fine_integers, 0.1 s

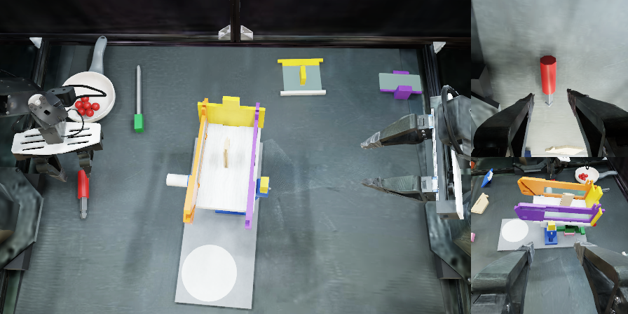R 28 -192 306, 7 88 -48, 100 -8 0, 45. L 83 300 56, -25 -4 -97, 16 -99 0, 36. Camera -173 -23 868, 35 2 -94, 2 -100 -1
2781,-19170,30645,-16378,-15093,-9764,4458,8298,30008,5630,30852,2519,-3967,3647

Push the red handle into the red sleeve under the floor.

2798,-19121,30576,-16404,-15135,-9752,4512,7909,30094,5050,30988,2441,-4228,3652
